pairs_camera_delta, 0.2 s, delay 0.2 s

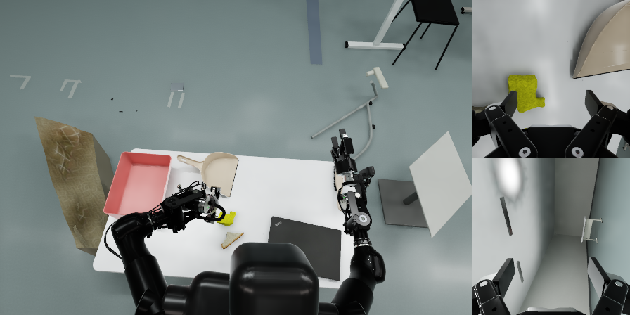R 391 -95 1118, -12 -96 27, -2 27 96, 87. L -79 207 1247, 22 21 95, 19 -97 17, 87. Camera 1278, 2 -49 -87

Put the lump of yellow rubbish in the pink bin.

L: position x=+13 y=+28 z=+10 rotation rx=-6.7 ry=-2.2 rz=+1.5
